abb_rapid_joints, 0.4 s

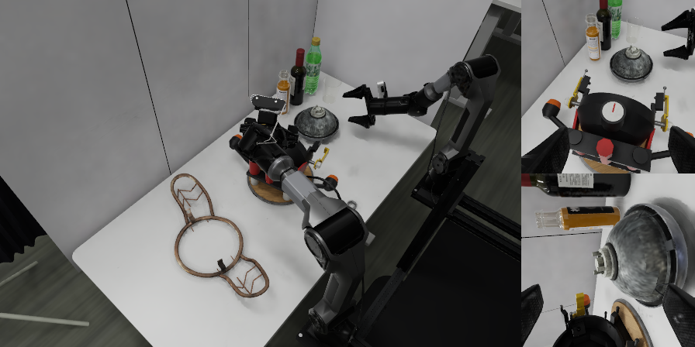R joints -27 97 -27 -59 -52 112, 372 -324 132, 88 31 -36, -34 -12 -93, 99. L joints -16 90 -85 -46 57 65, 373 79 324, 34 -71 -62, -90 -44 2, 79. Camera -79 637 1054, 41 -46 -79, -74 -67 0
T_ROB_R: MoveAbsJ [-27.0,96.9,-27.4,-58.9,-51.6,111.8], vmax, fine, tool0;
T_ROB_R: g_MoveTo 98.8;
T_ROB_L: MoveAbsJ [-15.7,90.2,-85.1,-45.6,57.1,64.8], vmax, fine, tool0;
T_ROB_L: g_MoveTo 79.2;

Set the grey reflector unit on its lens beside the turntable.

T_ROB_R: MoveAbsJ [-27.0,97.0,-26.8,-58.7,-50.8,111.3], vmax, fine, tool0;
T_ROB_R: g_MoveTo 99.8;
T_ROB_L: g_MoveTo 80.2;
